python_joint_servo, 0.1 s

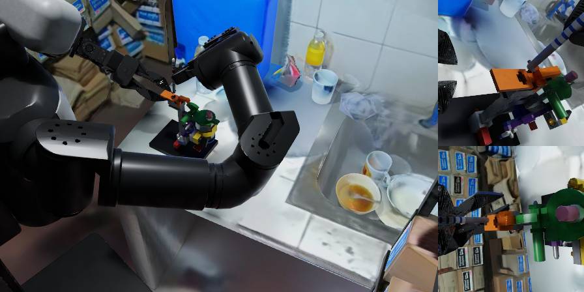R joints -78 -39 70 -103 135 -42 -56, 436 36 260, -15 72 -68, -98 -17 4, 7. L joints -57 73 -83 -126 23 19 -9, 454 110 138, 51 -64 -58, -82 -16 -55, 17. Camera -143 -708 1068, 46 46 -76, 71 -70 0
right.servo_j([-1.361, -0.684, 1.228, -1.801, 2.363, -0.740, -0.969])
right.gripper.move(0.007)
left.servo_j([-1.003, 1.268, -1.453, -2.195, 0.405, 0.326, -0.150])
left.gripper.move(0.017)

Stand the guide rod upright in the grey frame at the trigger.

right.servo_j([-1.371, -0.681, 1.262, -1.801, 2.427, -0.675, -1.016])
right.gripper.move(0.000)
